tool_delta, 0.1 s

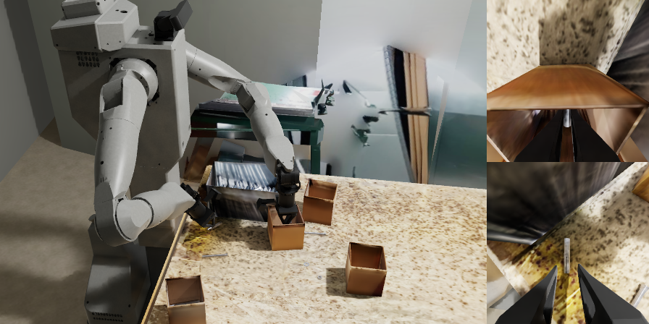R -128 1284 1472, 38 87 32, 65 0 -76, 33. L 152 1241 1425, -1 100 0, -9 0 100, 12. Camera 1321, 0 56 83, 100 0 0

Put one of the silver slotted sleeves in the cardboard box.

R500500500500500500501 L501498508500499502488
